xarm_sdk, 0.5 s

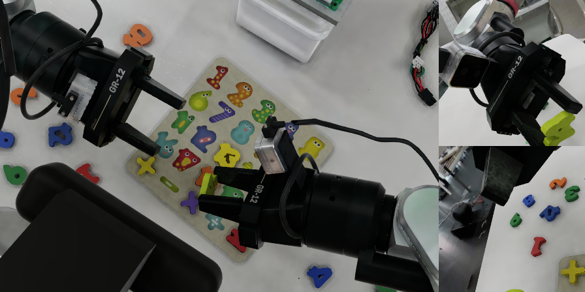R 205 -7 148, -31 90 -29, 81 10 -58, 40. L 233 89 190, 1 -100 1, -91 -1 -41, 52. Camera 148 -45 826, 15 10 -98, 54 -84 0
right.set_servo_cartesian([204.6, -6.6, 147.6, -116.3, -49.4, 39.8])
right.set_gripper_position(398)
left.set_servo_cartesian([233.1, 89.5, 190.3, -89.2, -65.9, 179.8])
left.set_gripper_position(511)

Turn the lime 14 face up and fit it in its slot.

right.set_servo_cartesian([226.0, 3.6, 184.2, -92.5, -34.2, 5.2])
right.set_gripper_position(287)
left.set_servo_cartesian([233.1, 89.4, 190.5, -89.2, -65.9, 179.7])
left.set_gripper_position(520)
